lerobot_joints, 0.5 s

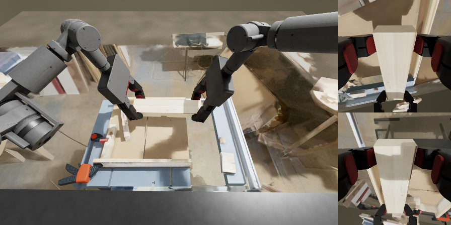R joints 2 91 141 43 130 -49 -59, 680 -127 106, 17 27 -95, -98 3 -17, 62. L joints -148 -95 132 -60 -41 91 -128, 680 159 106, 16 -28 -95, 98 -7 18, 63. Torso joints 592. Base. Camera 137 0 750, 62 1 -78, 1 -100 0
{"right_j1.pos": 1.7, "right_j2.pos": 90.9, "right_j3.pos": 141.2, "right_j4.pos": 42.6, "right_j5.pos": 130.5, "right_j6.pos": -48.7, "right_j7.pos": -58.7, "right_grip.pos": 58, "left_j1.pos": -148.5, "left_j2.pos": -94.5, "left_j3.pos": 131.6, "left_j4.pos": -59.8, "left_j5.pos": -41.0, "left_j6.pos": 90.8, "left_j7.pos": -128.4, "left_grip.pos": 60, "t1.pos": 592.0, "forward.pos": 0.0, "left.pos": 0.0, "turn_left.pos": 0.0}

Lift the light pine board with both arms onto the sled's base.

{"right_j1.pos": -2.4, "right_j2.pos": 92.7, "right_j3.pos": 141.9, "right_j4.pos": 37.5, "right_j5.pos": 129.2, "right_j6.pos": -47.8, "right_j7.pos": -60.7, "right_grip.pos": 47, "left_j1.pos": -146.8, "left_j2.pos": -94.8, "left_j3.pos": 131.4, "left_j4.pos": -57.5, "left_j5.pos": -38.9, "left_j6.pos": 86.9, "left_j7.pos": -126.4, "left_grip.pos": 49, "t1.pos": 592.0, "forward.pos": 0.0, "left.pos": 0.0, "turn_left.pos": 0.0}
